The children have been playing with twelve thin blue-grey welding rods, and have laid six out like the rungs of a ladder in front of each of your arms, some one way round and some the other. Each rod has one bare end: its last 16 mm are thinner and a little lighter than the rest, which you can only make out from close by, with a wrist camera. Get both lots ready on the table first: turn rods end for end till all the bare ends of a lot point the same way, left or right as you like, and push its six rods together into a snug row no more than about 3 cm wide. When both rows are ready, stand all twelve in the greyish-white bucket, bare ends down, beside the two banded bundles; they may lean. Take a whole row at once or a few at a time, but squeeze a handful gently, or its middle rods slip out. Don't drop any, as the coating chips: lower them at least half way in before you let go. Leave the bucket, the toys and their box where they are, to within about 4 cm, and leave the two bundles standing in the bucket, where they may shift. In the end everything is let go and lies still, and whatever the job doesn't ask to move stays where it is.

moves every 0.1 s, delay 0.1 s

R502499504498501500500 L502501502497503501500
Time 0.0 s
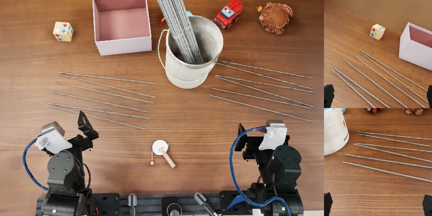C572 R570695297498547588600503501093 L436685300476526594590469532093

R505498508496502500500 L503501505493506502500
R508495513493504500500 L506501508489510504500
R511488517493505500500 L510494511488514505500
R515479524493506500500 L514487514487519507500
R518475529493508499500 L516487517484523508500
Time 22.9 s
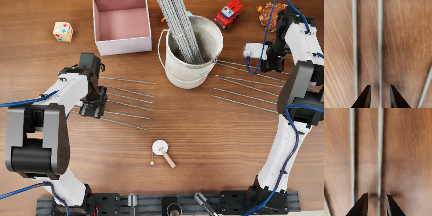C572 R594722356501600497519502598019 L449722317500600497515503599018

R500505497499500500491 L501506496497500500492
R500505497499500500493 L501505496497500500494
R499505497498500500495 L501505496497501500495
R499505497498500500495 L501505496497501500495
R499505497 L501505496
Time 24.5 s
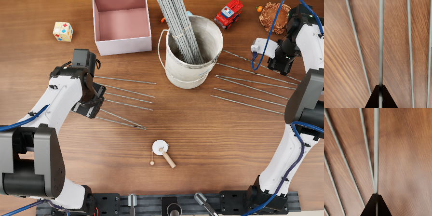C572 R596711349502600502546498589003 L449711316500600505543496590003

R504483481507562502500 L498487499507560506500
R504482484507567503500 L498488499507565507500
R503483486507571504500 L498488502507569507500
R503485492507576504500 L498488504508574508500
R502485495508579505500 L498488506508577508500
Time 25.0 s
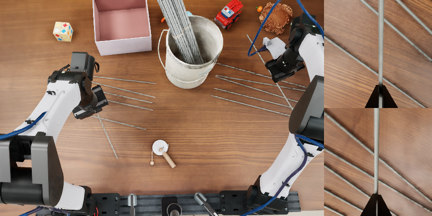C572 R596711342502600502594497534003 L449710314500600506593498537003

R502485501508581505500 L499488507508579509500
R502485505508582506500 L499488509508579509500
R504485511508581506500 L501489512508578509500
R505485516508580506500 L502489516508577509500
R507485522509576505500 L503489521508573509500
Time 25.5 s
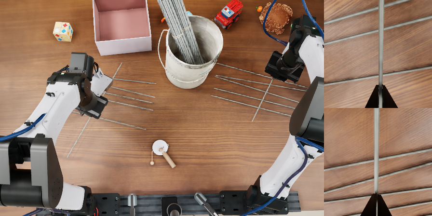C572 R596710343502600504583501444003 L448710314499600508585505448003

R507489523507572506500 L504489526508570509500
R506495521505567507500 L505488531509565509500
R505496522504563507500 L506487533509562508500
R499495523504559506500 L506487531508558508500
R495494525504556505500 L507487530508555507500
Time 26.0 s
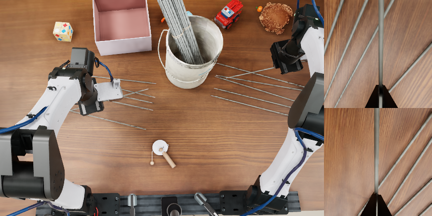C572 R597709354502600509509509401003 L448710320498599511516511402003

R495504517501540504500 L507497523504540504500
R496515509498525502500 L508507517500526502500
R500520500496514502500 L507513511498515500500
R501519497495509501500 L507512509498509499500
R501512498497505500500 L507505510501506499500
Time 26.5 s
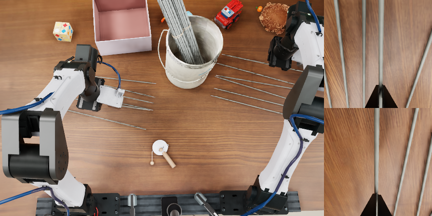C572 R596715357500600505478505403003 L448717322498600504485504401003

R501508500498504500500 L507502511502505499500
R502506500499503499500 L507500511503504498500
R502505500499503499500 L507500511502504498500
R501505499499502499500 L507500511502504498500
R501506499499502499500 L507501511502503498500
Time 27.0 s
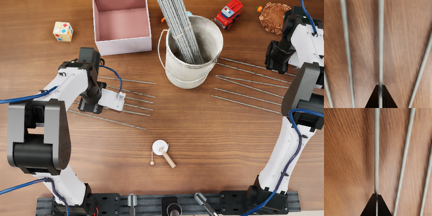C572 R595720356499600501475500403003 L448722320497600498483497401003

R501507499498502500500 L507501510502503498500
R501508498498502500500 L506503508501503499500
R501504500 L506502508502503499500
R501502500 L506502507502503499500
R501502500 L506502507502503499500
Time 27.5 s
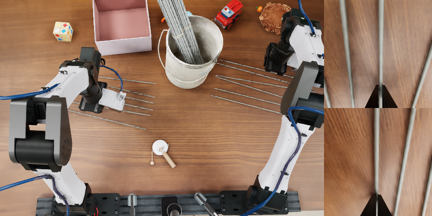C572 R595722356499600498475498403003 L448722320498600496483496402003

R501502499 L506502507502503499500
R501502499 L506502507502503499500
R501502499 L506502507502503499500
R501502499 L506502507502503498500
R501502499 L506502507502503498500
R501502500 L506502507502503499500
R501502499 L506502507502503499500
R501502500 L505502507502503499500
R501502499 L506502507502503499500
R501502499 L506502507502503499500
R502498501501502499514 L506497509504503499514
R502493502502502499513 L506493511505503498513
R503478505506502498508 L507477516511503498508
R503463509509502497500 L507461522517503498500
R503453509512502496500 L506450523521503498500
R503443511515502496500 L505445520522503497500
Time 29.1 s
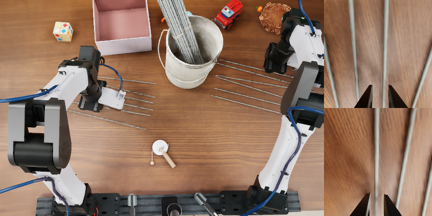C572 R595721356499600499475499403015 L448719322498600501483501401015

R500451499508502498500 L501462501515504498500
R497467485499501500500 L497479482508506499500
R495486478492501501540 L495497474503507500507
R495492481492501502540 L494505476503507500507
R497500490494501501540 L496511486501505499500
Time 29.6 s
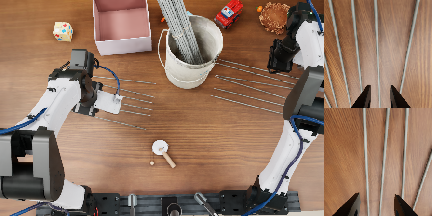C572 R594712351498600497475497403045 L447712317498599511479510403020

R499509496496501501538 L499513491498504499500
R500516497496501500526 L501512497497503499500
R499518496495501500508 L501516496495503499500
R500510497 L501509499498502499500
R500503499 L501502502
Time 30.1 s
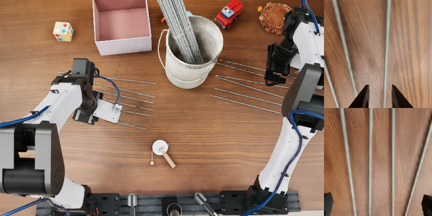C572 R594717349496599489475488404091 L446719312497600503477502403022

R500497501 L501497504503502498500
R501496501 L502497504503502498500
R501496501 L502497504503502498500
R501496501 L502497504503502498500
R501496501 L502497504503502498500
R500496501 L502497504503502498500
R500496501 L502497504503502498500
R501497501 L502497504503502498500
R501497501 L502497503503501498500
R501496501 L502497502
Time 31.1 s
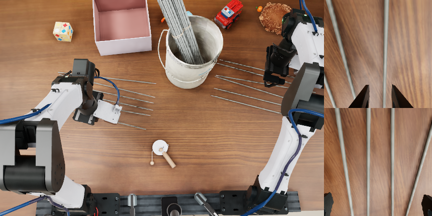C572 R593718348496599488476487404091 L446720312497600503476502403022

R501497501 L502496501
R501497501 L503496502
R501497501 L503495503
R502496501 L503495503
R501497501 L502500500500500499500
R501497501 L500505498498500500500
R501497501 L500507497497500500500
R502497501 L500509496496500500500
R502497501 L500509496496500500500
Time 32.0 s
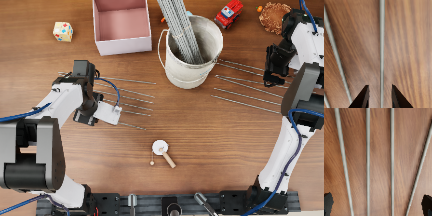C572 R593718348496599488475487404091 L445721311497600501475500403022

R502497501 L500509496496500500500
R502497501 L500506497
R502497501 L500505498
R502497501 L500505498
R501497501 L500505498
R501497501 L500505498
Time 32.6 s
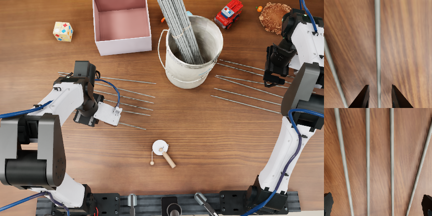C572 R593718348497599488475487404091 L445722311497600499475498403022

R500497501 L500505498
R500497501 L500505498
R500497501 L500505498
R500497501 L500505498
R500497501 L500505498
R500497501 L500505498
R500497501 L500505498
R500497501 L500505498
R500497501 L500505498498500500495
R500497501 L500505498498500500495
R500497501 L500505497498500500490
R500497501 L500505496497500500491
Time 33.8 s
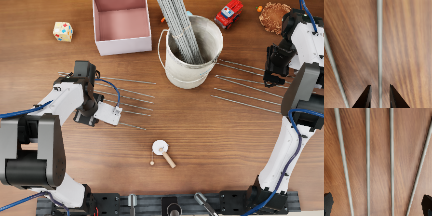C572 R594718348497599488475487404091 L446722311497600500475499403016

R500497500 L500505496497500500493
R500498500 L500505496497500500495
L500505496497500500495
L500505495497500500500
R500498500 L500505495
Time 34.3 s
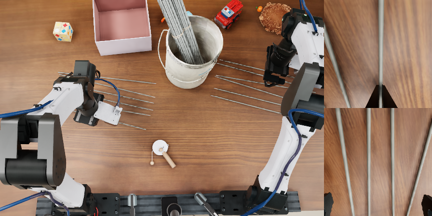C572 R594718348497599488475488404091 L446722311497600500475499403003

R500498500 L500505496
L500505496
L499484505506500500505
L499463514515500500500
L499451514515496500500
L500446512512492499500
L500463509507479498500
L500475514508467496500
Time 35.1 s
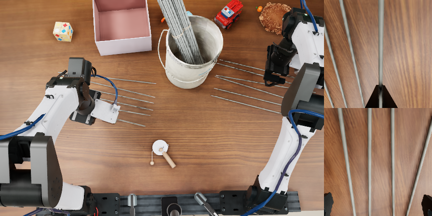C572 R594717349497599489475488404091 L445712312498600507478507403003

L500482512508456495500
L500483511508450494500
L500484510508443493500
L500484509507439492500
L500485509507433491500
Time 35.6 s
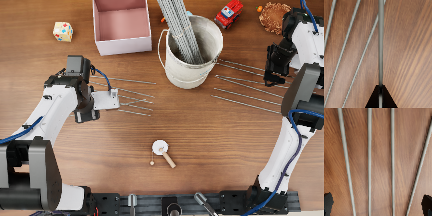C572 R594717349497599489475488404091 L445711312498600509530509405003

L500486509507429490500
L500486509508425489500
L500486508508422488500
L501487508508420487500
L501489505507419486500
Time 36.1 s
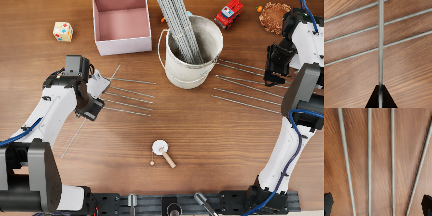C572 R594717349497599489475488404091 L445710313498599510591506460003

L503490507506421486500
L504490509506422486500
L505490513506426486500
L507490515506429486500
L508490517506435487500
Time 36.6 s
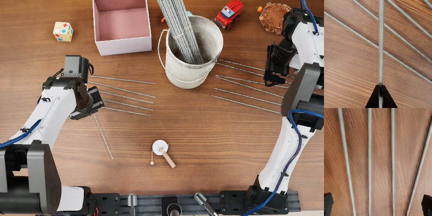C572 R594717349497599489475488404091 L446709314499599512587494549003

L508490520505439488500
L509490521505443489500
L509489521506446489500
L509499516502462493500
L507510512497476496500
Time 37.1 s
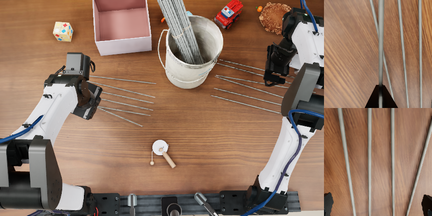C572 R594717349497599489475488404091 L447710317501599514533487594003

L507515508495488498500
L506514507496494499500
L506507508498497499500
L506504509500498500500
L506501510501498500500
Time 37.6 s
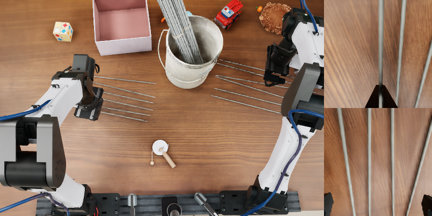C572 R594717349497599489475488404091 L447719315501600502519498598003

L506501509501499500500
L505502509500499500500
L505503509500499500500
L505502509500499500500
L504502507
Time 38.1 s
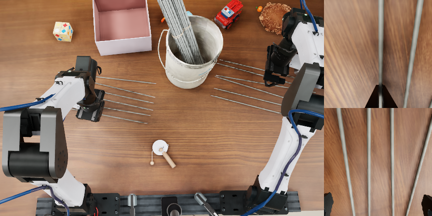C572 R594717348497599488475488404091 L448722314501600497519503598003

L504502507
L504502506
L504502506
L504502506
L504502506
L504502506
L504502506
L504502506
L503502506
L504502506
L504502506
L504502506
L504502506
L504497508502500501514
L504493510504499501513
L504476517511499500508
L504460523517499500500
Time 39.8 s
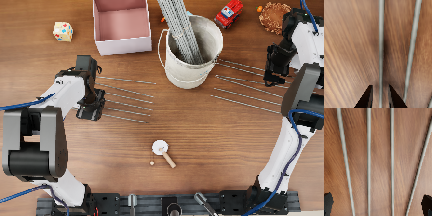C572 R594717348497599488475488404091 L448722315501600497518503598015

L504449529521499500500
L505447532521499500500
L508462536511500500500
L510474541503500501500
L513486548495500502540
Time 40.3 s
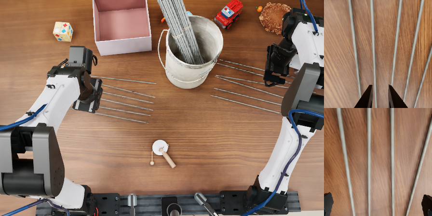C572 R594717348497599488475488404091 L449710323502599512519488598015

L514495551489500502540
L513499549491500503540
L511500545494499503537
L508505527496499503525
L506511514497499503507
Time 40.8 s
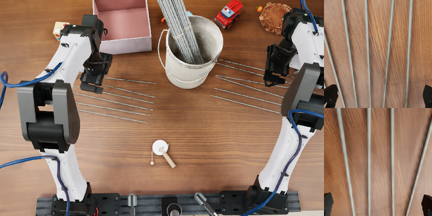C572 R594717348497599488475488404091 L452711339501600494520505598088

L504513504496499503500
L503512502497499503500
L503505504
L503498506
L503495506502500503500
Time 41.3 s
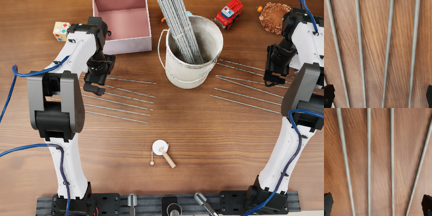C572 R594717348497599488475488404091 L453718339501599487520513597091

L503495507502500502500
L503495507502500502500
L503495507502500503500
L503494507502500502500
L503494507503500502500
L503494507503500502500
L503494507503500502500
L503494507502500502500
L503494507502500502500
L503494507503500502500
L503494507503500502500
L503494506502500502500
R500502499 L501499503501500501500
R500505499498500500500 L500505500499500500500
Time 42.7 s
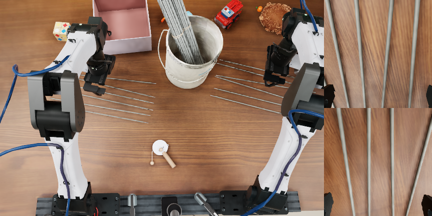C572 R593717348497599488475488404091 L453718339501599486520513597091

R499507498 L500507499
R500508500498500500500 L501508498497500500500
R500510499 L502508497497500500500
R500513498497500501500 L502508498
R500515497496500501500 L502504500
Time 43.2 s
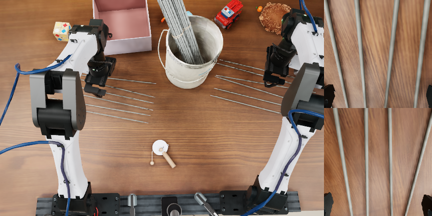C572 R593717348497599488475487404091 L453721338500599484520516597091

R500517496495500501500 L502504499
R500517497496500501500 L502504499
R500517497496500501500 L501504499
R500516497496500501500 L501504499
R500516497496500501500 L501504499
R500516497496500501500 L502504499
R500516497496500501500 L502504499
R500516497496500501500 L501504499
R500513498497500501500 L502504499
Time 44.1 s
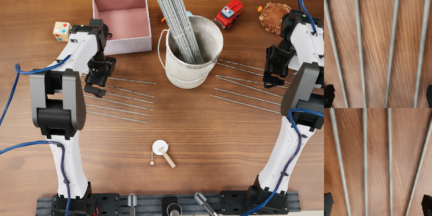C572 R593719347497599486475485404091 L453721338500599484520516597091

R500506500 L502504499
R500505500 L502504499
R500505500 L501504499
R500505500 L501504499
R500505500 L501504499
R500505500 L501504499
R500505500 L502504499
R500505500 L501504499
R500505500 L501504499
R500505500 L501504499
R500504500 L501504499
R500503497 L502503496499500502500
R499503495501500500500 L503502493500500503500
R498503491 L501502489
R497503487 L499502486
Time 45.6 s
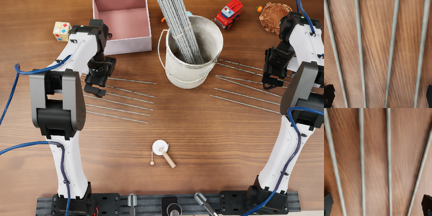C572 R593721347497599486475486404091 L453721338501599485520514597091

R496502483 L499502482499500503500
R495502480497500501500 L498501480498500503500
R495501478496500501500 L497501478497500503500
R495501478496500501500 L497501479497500503500
R495501478497500501500 L497501479497500503500
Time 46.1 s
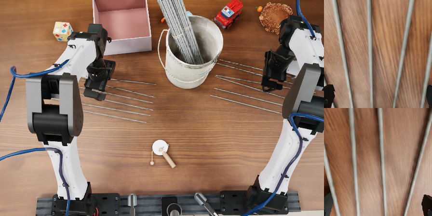C572 R593721345497599488475488404091 L452721336501599488520512597091

R494501477497500501500 L496501478496500503500
R494501476496500502500 L496501478497500503500
R494501476496500502500 L495501478497500503500
R494501477497500501500 L495501478497500503500
R494501477497500501500 L494501478497500503500
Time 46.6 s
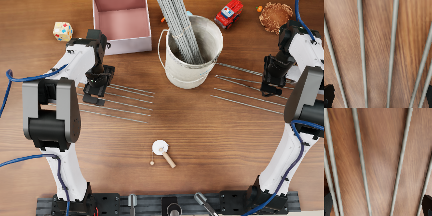C572 R592721340497599489475488404091 L452721331501599488520512597091

R494501477496500501500 L494501478497500503500
R494501477496500501500 L494501478496500503500
R494501477497500501500 L494501479496500503500
R493501476497500501500 L494501479497500503500
R493501476496500501500 L494501478497500503500
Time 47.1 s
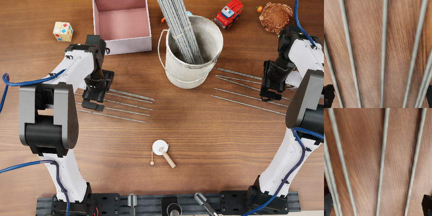C572 R591721336497599489475489404091 L452721326500599488520512597091

R493501476496500501500 L493502477497500503500
R493501477497500501500 L493502478497500503500
R493501476497500501500 L492501477496500503500
R493501476496500501500 L493503482499500502500
R493501476496500501500 L494504487501500502500
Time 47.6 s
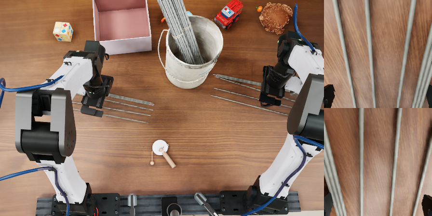C572 R589721331497599489475488404092 L451721322500599489520511597091

R493501477497500501500 L494505490503500501500
R493501476497500501500 L494506492504500501500
R494503481499500501500 L495506492503500501500
R495504486501500500500 L495506492502499501500
R496505489503500500500 L495506493501499501500
